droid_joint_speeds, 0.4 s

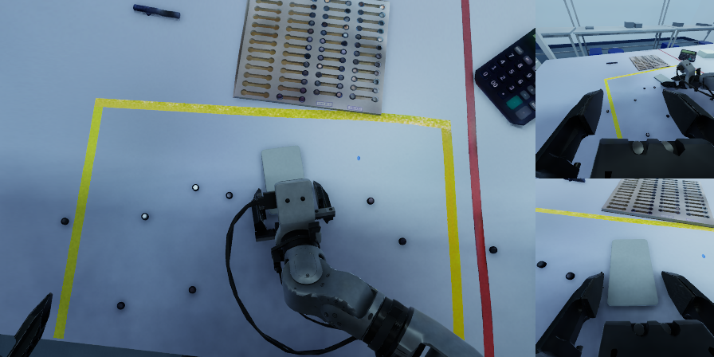R joints -33 -20 56 2 57 14 -52, 314 -20 12, 80 13 -58, 17 -99 0, 80. L joints 16 18 77 -41 -22 47 -81, 160 280 193, 90 -36 -25, -36 -93 3, 80. Camera 159 2 691, 25 1 -97, 3 -100 -1

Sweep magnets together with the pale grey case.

[0.00, 0.00, 0.00, -0.01, 0.00, 0.00, 0.00, 0.00, 0.00, 0.00, 0.00, 0.00, 0.00, 0.00, 0.00, 0.00]
